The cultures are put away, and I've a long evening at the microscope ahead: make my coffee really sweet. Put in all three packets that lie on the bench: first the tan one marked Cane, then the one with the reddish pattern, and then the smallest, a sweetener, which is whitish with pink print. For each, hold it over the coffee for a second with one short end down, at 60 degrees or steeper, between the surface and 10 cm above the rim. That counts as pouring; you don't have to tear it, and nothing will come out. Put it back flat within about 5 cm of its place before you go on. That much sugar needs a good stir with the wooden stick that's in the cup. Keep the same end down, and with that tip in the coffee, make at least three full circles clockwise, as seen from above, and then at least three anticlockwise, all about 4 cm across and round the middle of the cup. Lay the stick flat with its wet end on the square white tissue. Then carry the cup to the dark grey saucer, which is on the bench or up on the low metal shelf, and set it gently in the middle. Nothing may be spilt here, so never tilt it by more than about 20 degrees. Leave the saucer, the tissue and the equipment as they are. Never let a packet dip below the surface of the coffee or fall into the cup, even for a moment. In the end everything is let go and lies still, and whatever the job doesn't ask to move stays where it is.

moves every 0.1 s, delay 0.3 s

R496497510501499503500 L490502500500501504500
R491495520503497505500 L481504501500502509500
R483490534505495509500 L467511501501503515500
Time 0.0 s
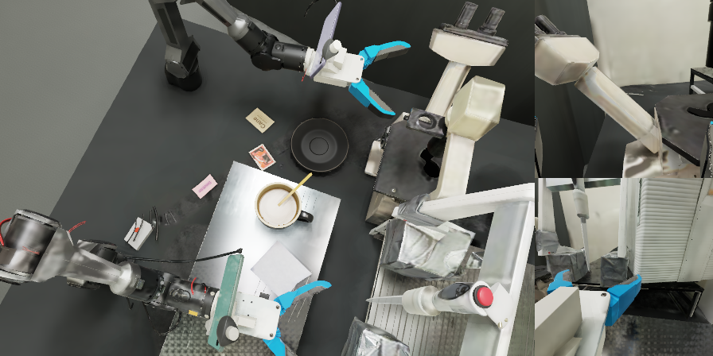C573 R530693234597499478478505403147 L578694363597497477478508403148

R477487542506493511500 L457516501503504519500
R472487549507492513485 L450526501506505522479
R469485551507492514485 L446535501509506525479
R463485554506490515471 L441543502512507527465
R458485555506489516478 L437546502514508527474
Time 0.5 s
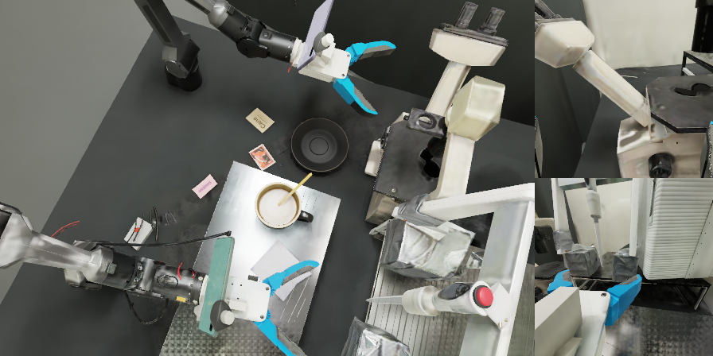C573 R524691246598511484483508402143 L567697364596514474473507404142

R451489556506488517466 L435543504516510526468
R446493557505486518475 L434541505516511525479
R441500556504485520471 L431539506516513525485
R438505554502483521481 L429538506514513525493
R436513551500482522489 L428536507514513525500
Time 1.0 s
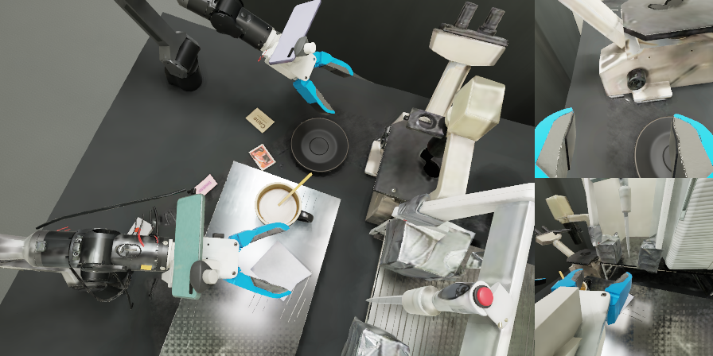C573 R507686270594534502497514401093 L542715366580552471460511409087

R435519550499481522500 L429534509513513525500
R435525548498479522500 L436529509511512522500
R436528543497480522500 L443524509510511519500
R444527537496481520500 L455517506507509515500
R450526535496483518500 L464511504505507512500
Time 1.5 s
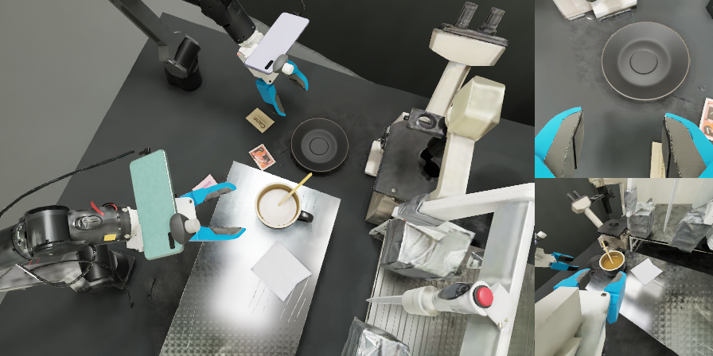C573 R482691294575561526519518403067 L514731369551582474441511420077

R463522526497487514500 L478505502503505507500
R471518520498491512500 L488501499501503504500
R484510510498495507500 L494499498
R492503505499497503500 L496499497
R497499502 L496499498
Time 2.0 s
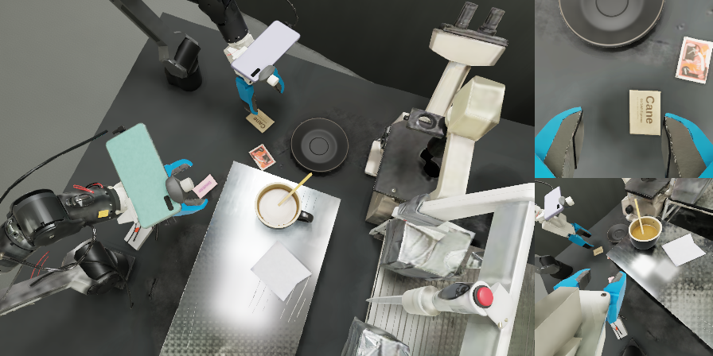C573 R461701308550578538538520410066 L499737372533591477433506426077

R499498501 L496499498
R499497501 L497500498
R499497501 L498500499
R499498501
hold
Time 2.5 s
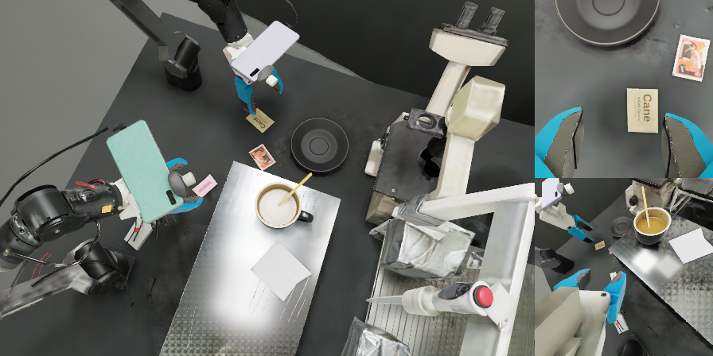C573 R458703309546580539540520411066 L498737372533592477432506427077

hold
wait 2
L498510495502500505500
L496520490505500509500
L493530486508498513500
L494534486510497513500
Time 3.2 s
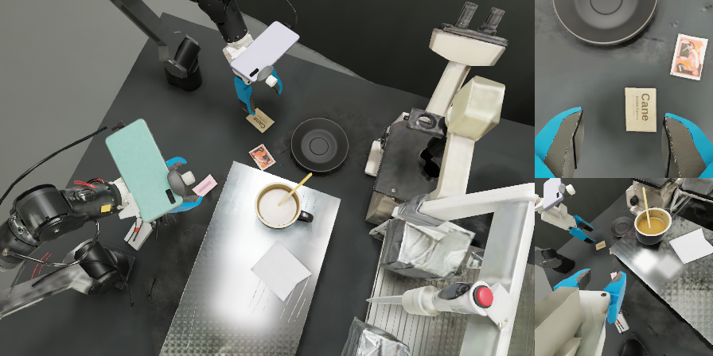C573 R458703310545580539540520411066 L498737371531592477431505428076

L498530490507497508500
L503525494504497503500
L506518498
L504517501
L502512502
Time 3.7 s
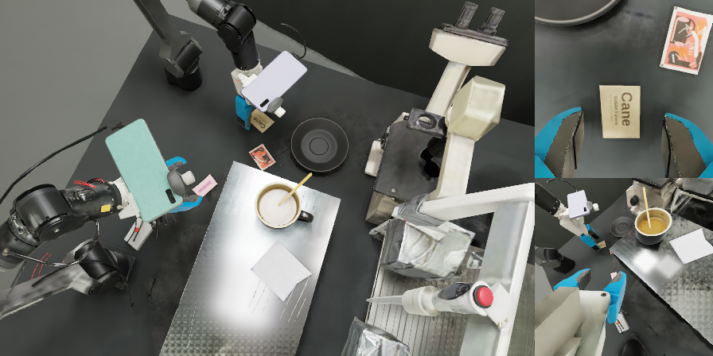C573 R458703310545580539540520411066 L494749366515598487430501428076

L502507502
L502504502
L502503502
L502503502
L502503502
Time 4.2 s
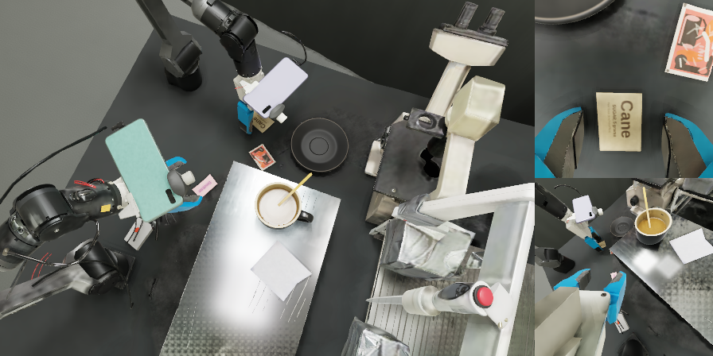C573 R458703310545580539540520411066 L495753365515598487431501427076

L501503502501500500460
L501503502500500500460
L498503499499500501473
L496503500500500502492
L495503500500499502492
L495503500500499502492
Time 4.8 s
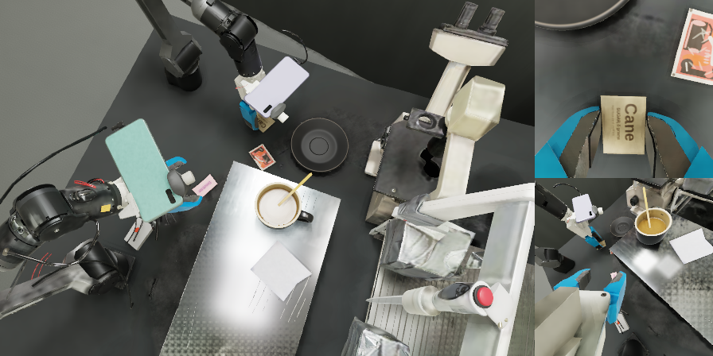C573 R458703310545580539540521411066 L496753366517598488431503427043

L496495500
L496486500
L496479501
L498473501
L503476501
L504483500
L504487500
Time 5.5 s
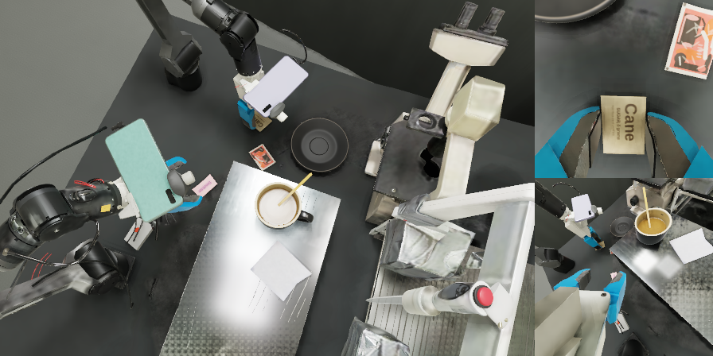C573 R458703310545580539540521411066 L494751366514598488432501427043

L504488500
L505488500
L505488500499500497490
L505490500
L503494501
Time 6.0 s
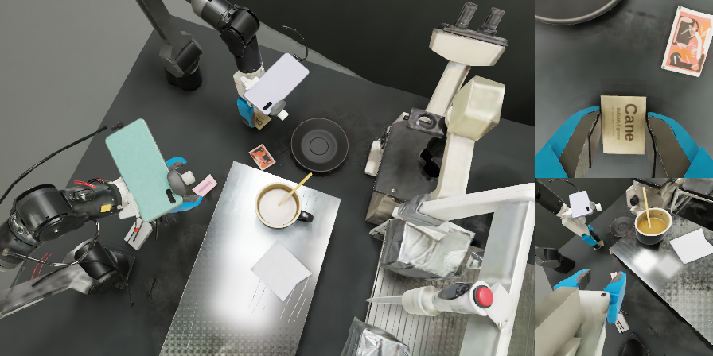C573 R458703310545580539540521411066 L494749366513599489432500427043

L501498501
hold
hold
hold
hold
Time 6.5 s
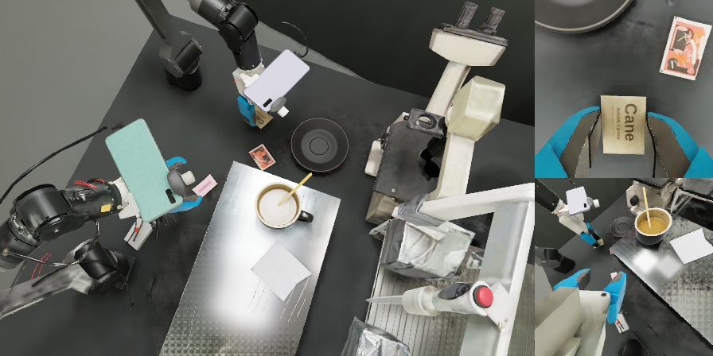C573 R458703310545580539540521411066 L495746366515598487432501427043

hold
L502487496498500498508
L504473491496500496500
L508458476490500490500
L510449463485500486500
L510444453481500483500
L512441448478500482500
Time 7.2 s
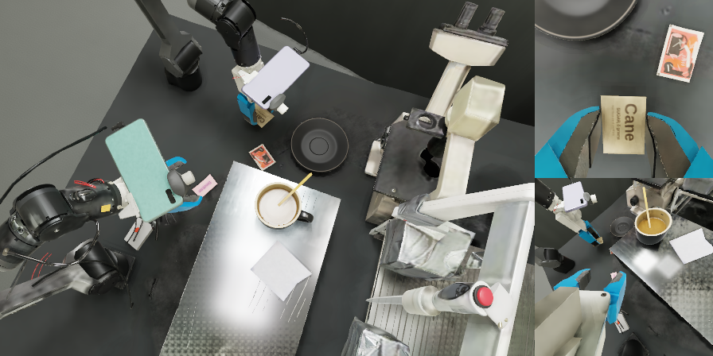C573 R458703310545580539540521411066 L496741364518597485432502427043

L514439445475500481500
L514437444474501481500
L513436444474502482500
L512436445474502483500
L510437446474503483500
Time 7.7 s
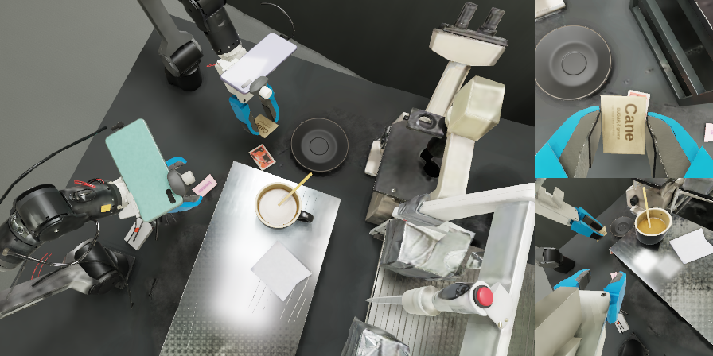C573 R458703310545580539540521411066 L499719346539583460431498428043

L509437446474504483500
L508438444474506483500
L506439441474507483500
L506449440475508484500
L505460438477509485500
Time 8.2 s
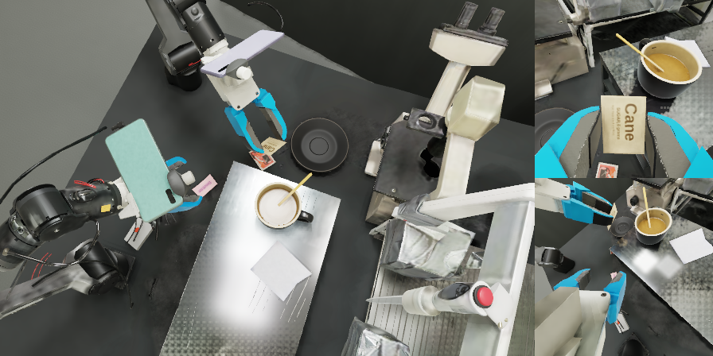C573 R458703310545580539540521411066 L502694324553554434426490433043

L505479446482509488500
L504491455486509490500
L505498468490507493500
L505501476492506495500
L503498486495504497500
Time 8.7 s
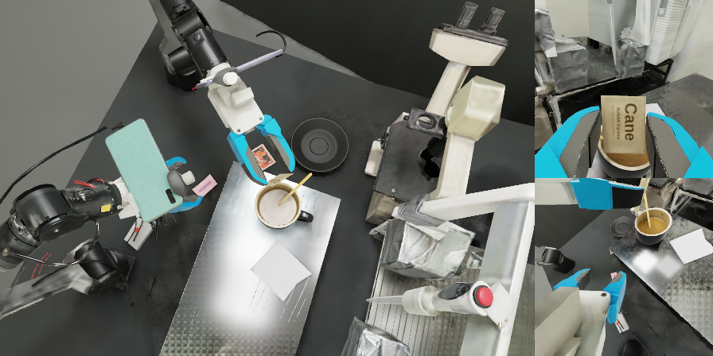C573 R458703310545580539540521411066 L504680301552522417417488445043

L500496492496503499500
L500494496497501499500
L500494497497501499500
L501495497
L501496497
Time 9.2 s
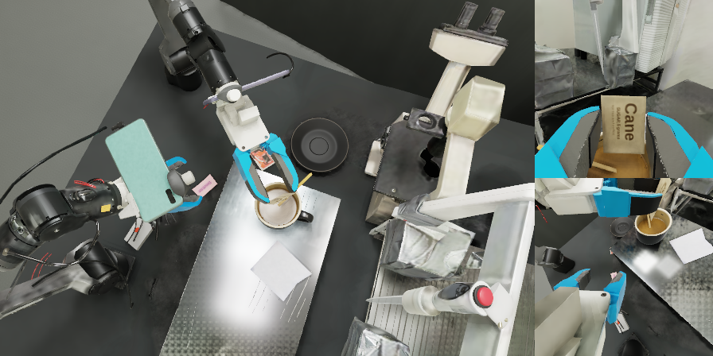C573 R458703310545580539540521411066 L505681295548515413414488450043

L500497498
hold
hold
hold
hold
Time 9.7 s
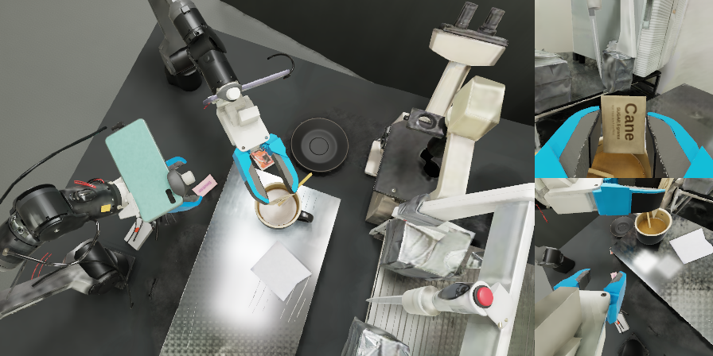C573 R458703310545580539540521411066 L505680294547513413413488452043

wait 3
L500498509502498502500
L499496517504496503500
L498499533508492506500
L497499545512490508500
L496514555517490511500
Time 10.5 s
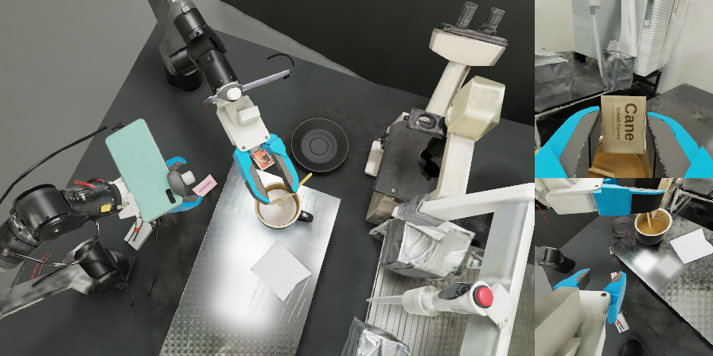C573 R458703310545580539540521411066 L506681295548514413414488450043

L494530561521491515500
L489549560525493517500
L489560560527494518500
L491564560527495517500
L490563559527496517500
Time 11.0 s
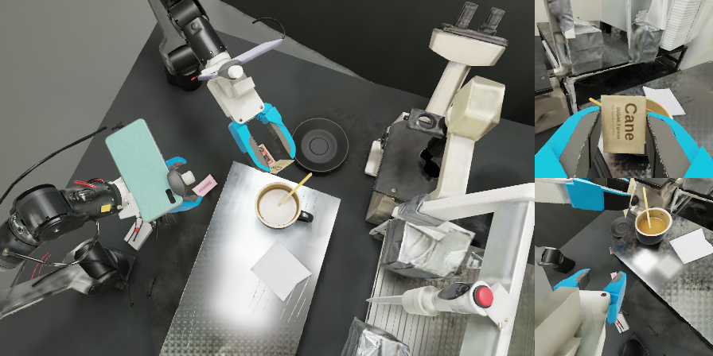C573 R458703310545580539540521411066 L505686313555538425423488437043

L487562557526497518500
L486562556526498519500
L485564556526498519500
L484565556526499520500
L484563554524500519500
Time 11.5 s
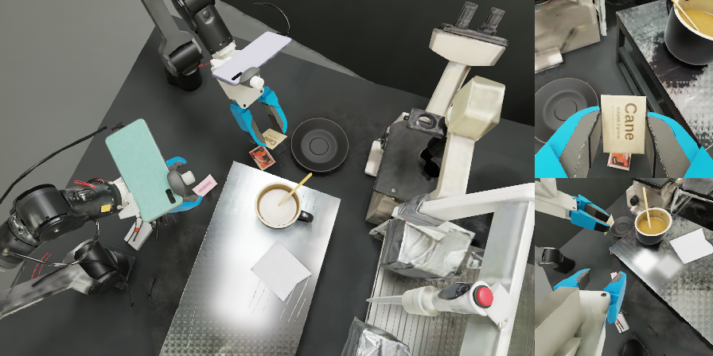C573 R458703310545580539540521411066 L502711337546573450430495428043

L483563553522501519500
L483557545518501517500
L484552537515501515500
L487540524510501510500
L490531516506501507500
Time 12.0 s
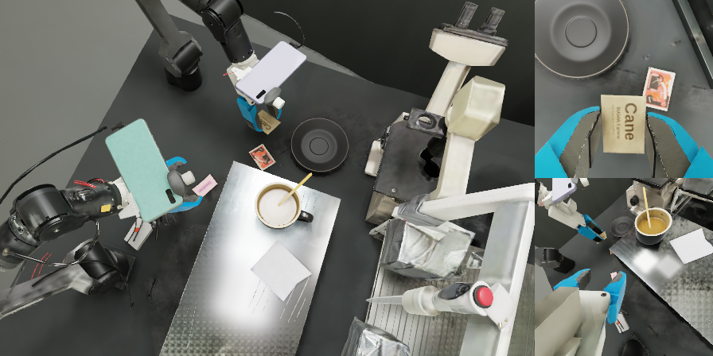C573 R458703310545580539540521411066 L499736358527594477432501426043

L494522508503501503500
L496517505
L496510503
L495506503
L495503504
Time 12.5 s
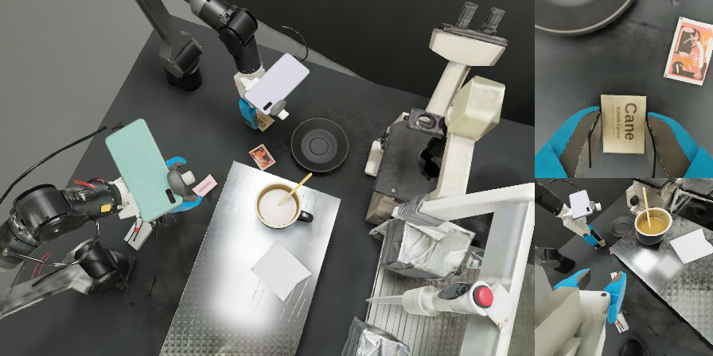C573 R458703310545580539540521411066 L496750365517598487432502427043

L495503504
L494503504
L494503504
L494503504
L495503503
L496502503
L496501503
L497501502
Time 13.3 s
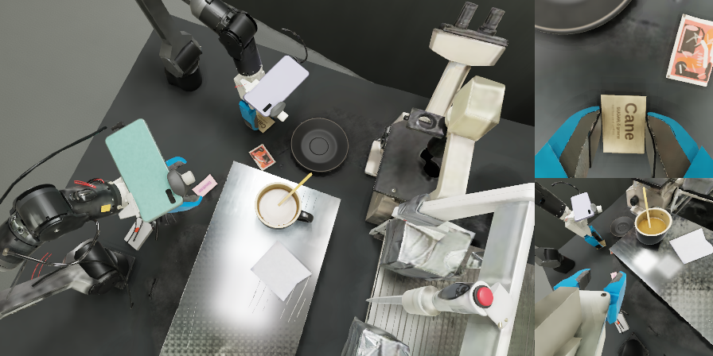C573 R458703310545580539540521411066 L496751365517598487431502427043

hold
hold
hold
hold
L500500500500500500520
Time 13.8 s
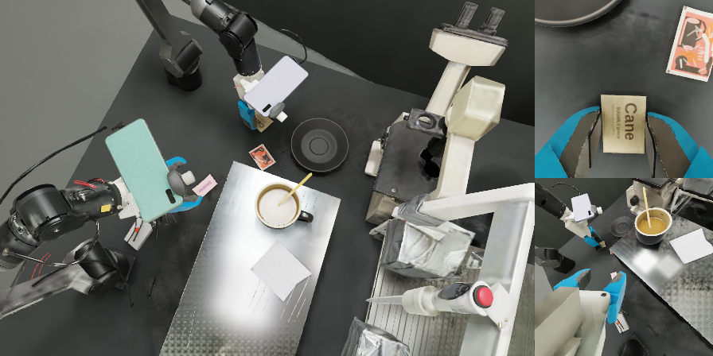C573 R458703310545580539540521411066 L495752366516598488431502427043

L500500500500500500520
L500500500500500500510
hold
hold
hold
L499489498
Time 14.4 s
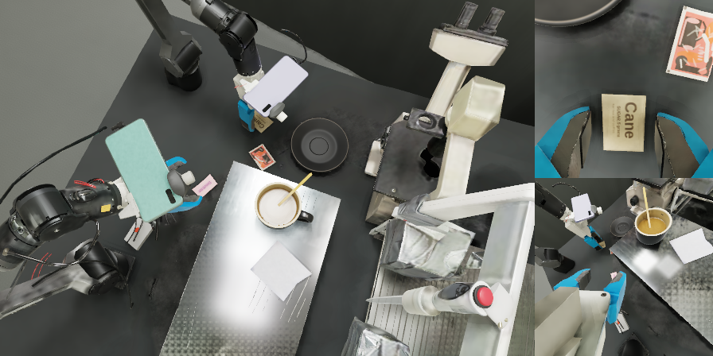C573 R458703310545580539540521411066 L495752366516598488431502427062

L498479495499502499500
L495474481496507496509
L494472466493512492509
L491480458492514491507
L489486456491513492500
L493492461491510493500
L495496467492508494500
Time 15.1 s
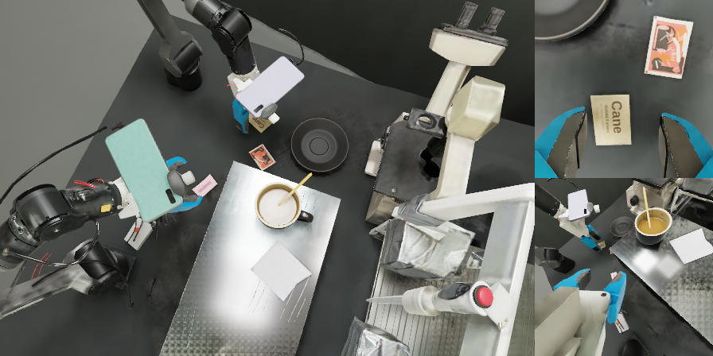C573 R458703310545580539540521411066 L492746361517597484425502434071

L498497478494504496500
L501495485496502497500
L503494490496500498500
L504494491497500498500
L504494492497500498500
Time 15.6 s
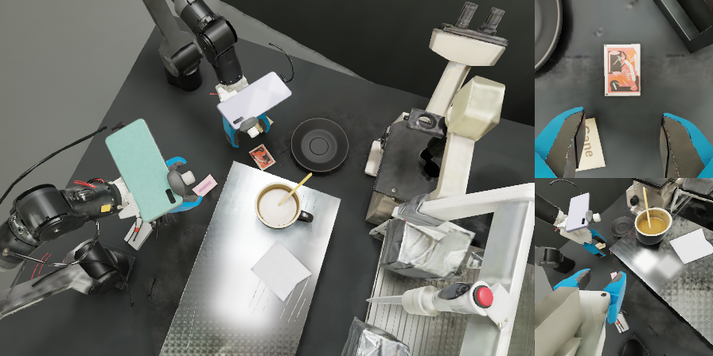C573 R458703310545580539540521411066 L488745350520595476417503444073

L504494492497500498500
L504494493497500498500
L503495495498500498500
L501497496
L501498498
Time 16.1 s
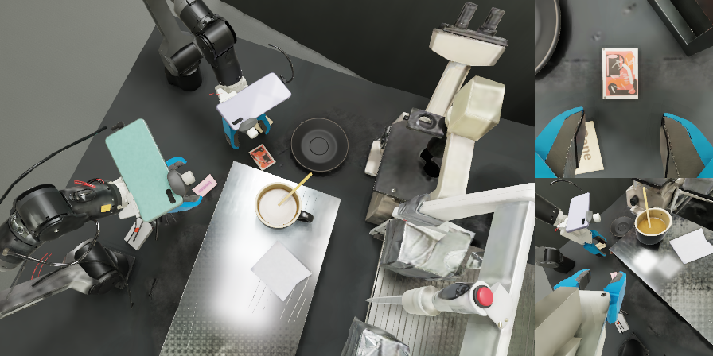C573 R458703310545580539540521411066 L488745349520595475417503445073

hold
hold
hold
hold
L506501496501499501500
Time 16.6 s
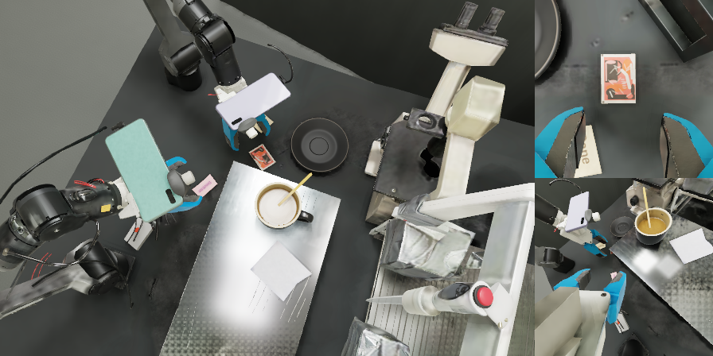C573 R458703310545580539540521411066 L488744348521594473417503445073

L510503491502499502500
L515508484504499504500
L519513480506499505500
L518516481506499505500
L515517483506499505500
L508519491504500504500
L502520497503500502500
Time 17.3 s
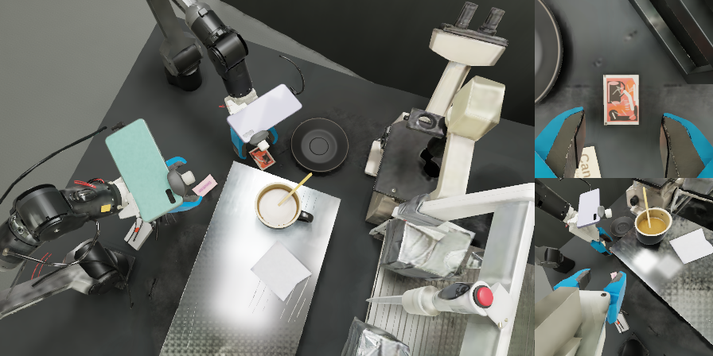C573 R458703310545580539540521411066 L494745341518595476417502444073

L498518502
L497517503
L496514504
L496512504
L496509504
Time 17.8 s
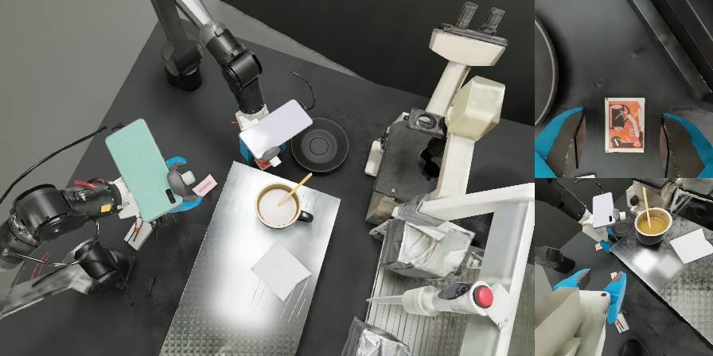C573 R458703310545580539540521411066 L498750337517596479418502444073

L496509504
L495508504
L495509504502500502500
L496507504502500502460
L497504502501500502460
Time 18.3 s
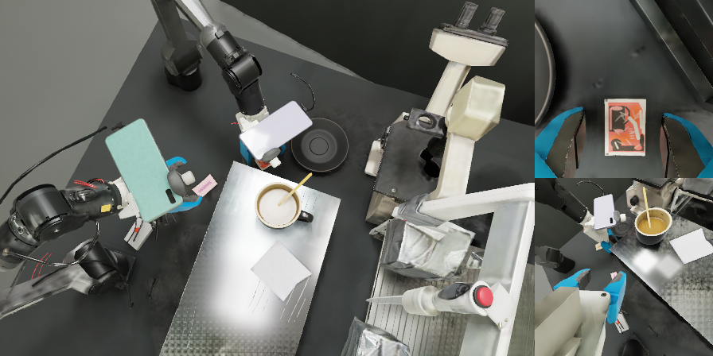C573 R458703310545580539540521411066 L498752337517596479417502444073

L496504501500500502473
L496504502501500502491
L496504502501499502491
L496503502500499502491
L496495502
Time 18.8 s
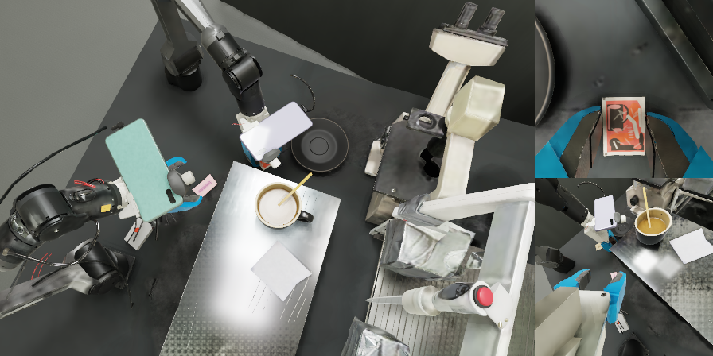C573 R458703310545580539540521411066 L498753338517596480417503444041

L497487501
L496480502
L499473501
L503476499
L504482498
L504487498499500497490
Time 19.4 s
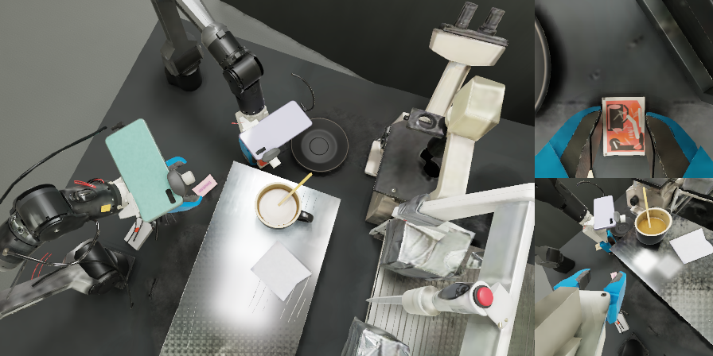C573 R458703310545580539540521411066 L496751339513597481417501444041

L504488498499500497490
L505487498498500497490
L506487498498501497490
L506490498499501497490
L504494500
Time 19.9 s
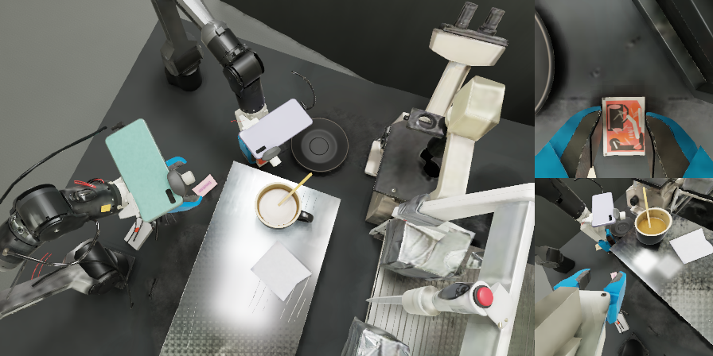C573 R458703310545580539540521411066 L496749339513598482418500443040

L502497501
hold
hold
hold
hold
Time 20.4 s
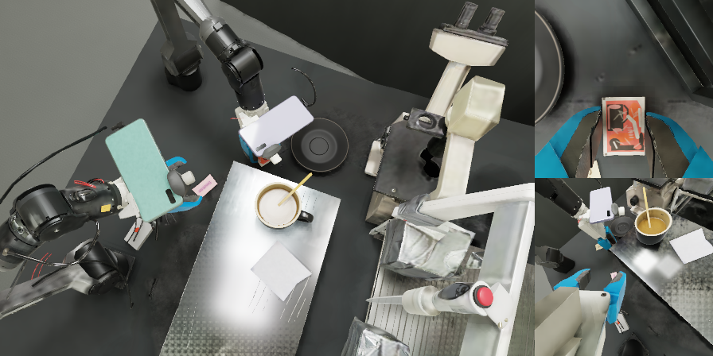C573 R458703310545580539540521411066 L497746338515597481418501443040

L501484499498499499508
L502469500497498497500
L507447498491496491500
L512434498486493487500
L514426494480492483500
L515423489475492481500
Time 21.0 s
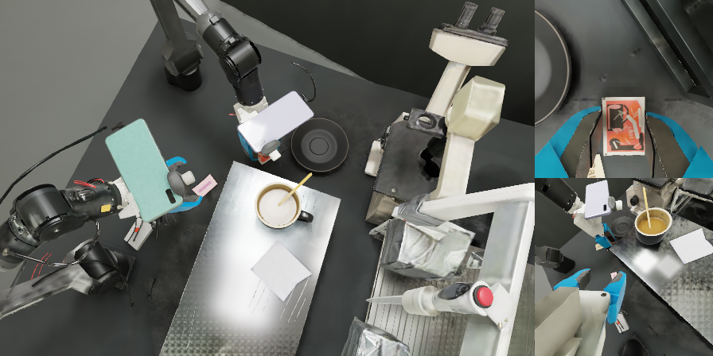C573 R458703310545580539540521411066 L497739338518596478418502443041

L513425476472494480500
L513426464469497480500
L510431454468500481500
L507433449468503481500
L504437443468506481500
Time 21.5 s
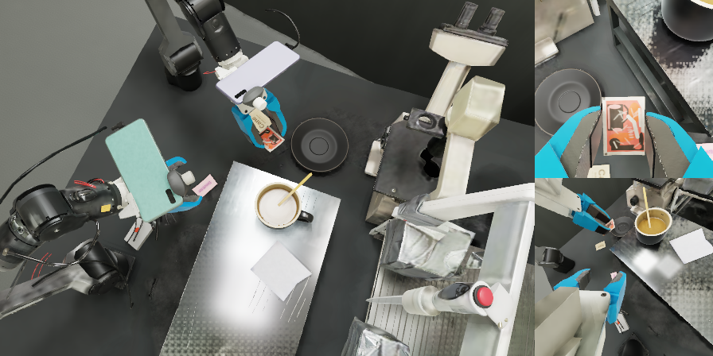C573 R458703310545580539540521411066 L502708334543578454424504435041

L503439440468508481500
L502453440472509483500
L501464443475511484500
L500481451481511487500
L501493459486510489500
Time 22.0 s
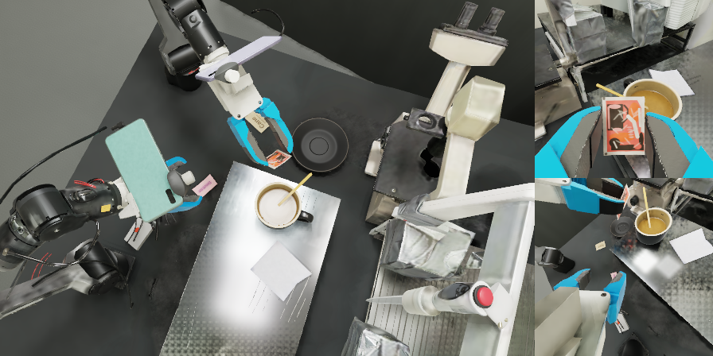C573 R458703310545580539540521411066 L504684313555539426420497440041

L501500470490509493500
L501502478492507495500
L499500486495505497500
L499498493496503498500
L500497497497501499500
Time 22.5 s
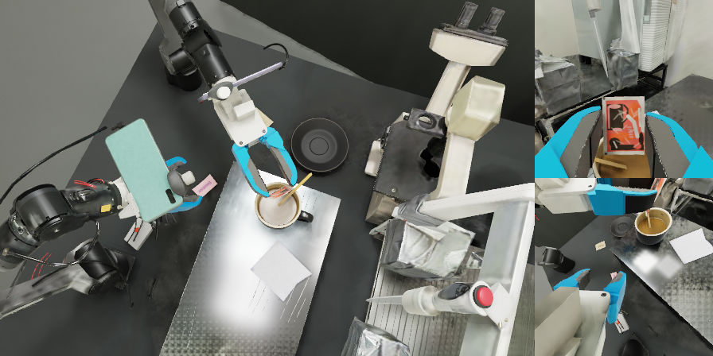C573 R458703310545580539540521411066 L505680296549514414413499451041

L500497498
L501499498
L501499498
L500499498
hold
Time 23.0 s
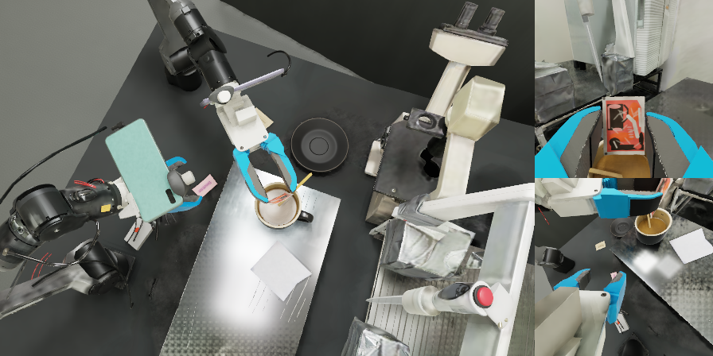C573 R458703310545580539540521411066 L505680294547511412412500453041

hold
hold
hold
hold
hold
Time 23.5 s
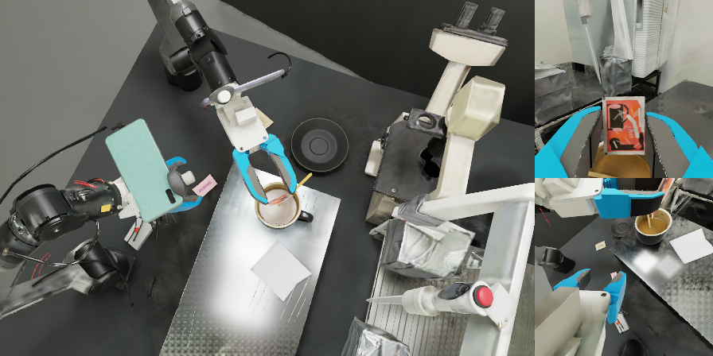C573 R458703310545580539540521411066 L504680294546509412411499454041

hold
L500499508502498502500
L500498515504495504500
L501500530509492508500
L499498541511489510500
L499510552516488514500
L499525559521488517500
L497547560527491519500
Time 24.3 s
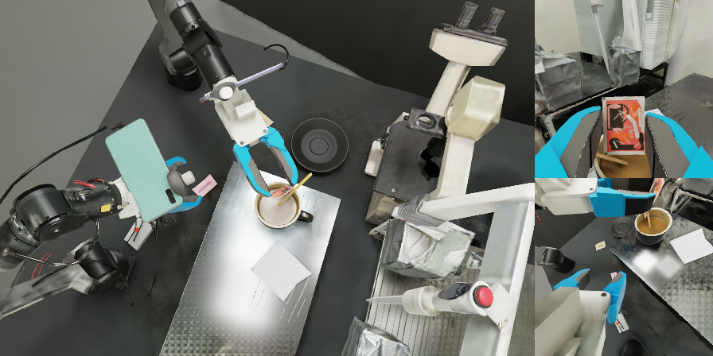C573 R458703310545580539540521411066 L506681299551518416415498448041

L494562558530493520500
L493572555532495520500
L492576551533497520500
L488581541533501521500
L484583533532504522500
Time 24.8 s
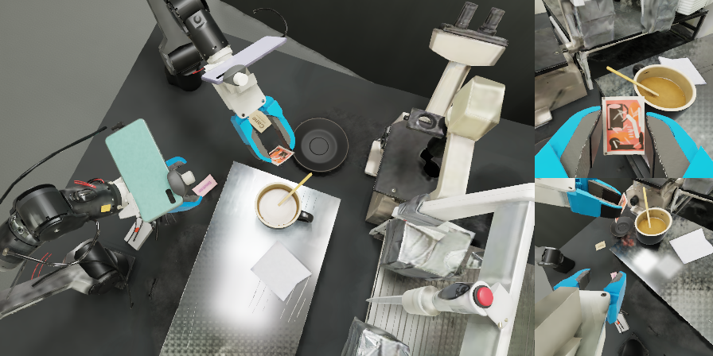C573 R458703310545580539540521411066 L506694321554553435424498435041

L481581524528506521500
L480579518526507520500
L482568513520507517500
L485559510516506514500
L489543508510504509500
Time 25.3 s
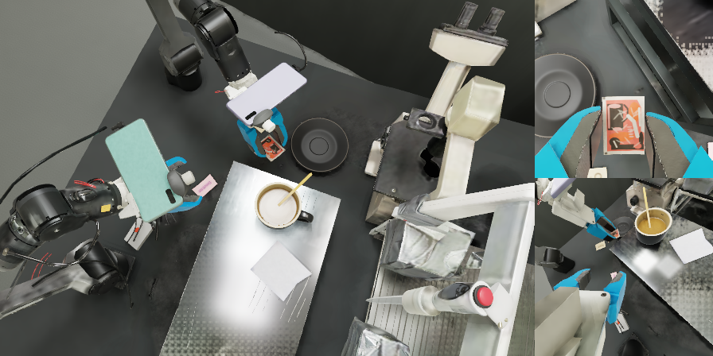C573 R458703310545580539540521411066 L502727335532588465422504438041

L491534507507503506500
L495524505503501503500
L497517504
L497510503
L497506503
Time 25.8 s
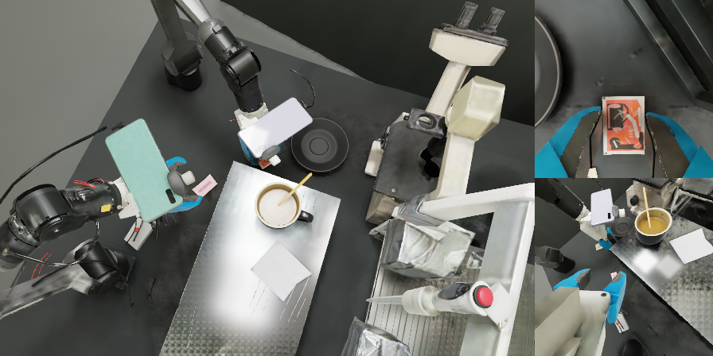C573 R458703310545580539540521411066 L497748337517596479418502444041

L497504504
L496503504
L495503505
L495503505
L496503505
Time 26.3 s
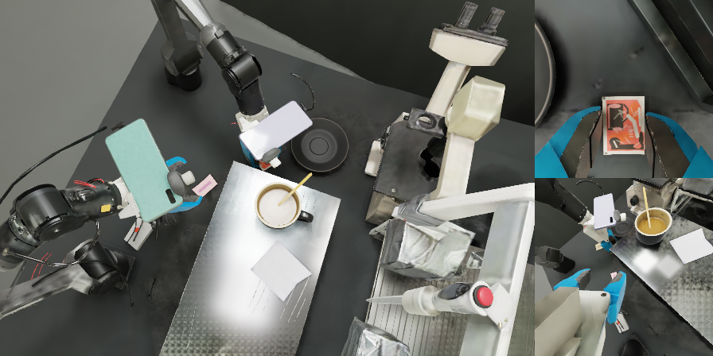C573 R458703310545580539540521411066 L498751337517596479418502443041

L496502504
L497502504
L497501503
L498501503
hold
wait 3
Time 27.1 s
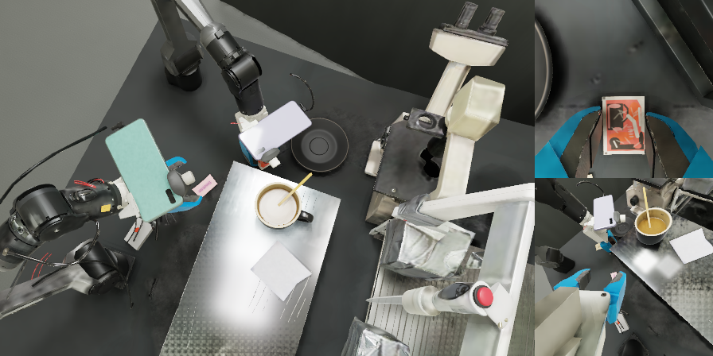C573 R458703310545580539540521411066 L497752338516597480417502444041

R499513504497497502500 L500500500500500500519
R498526509494494505500 L500500500500500500519
R497546514489489508500 L503485500499497500510
R498560518485485509500 L507470501498494500500
R500568519484483508500 L523451496491480498500
R503569518483482507500 L539436491485467496500
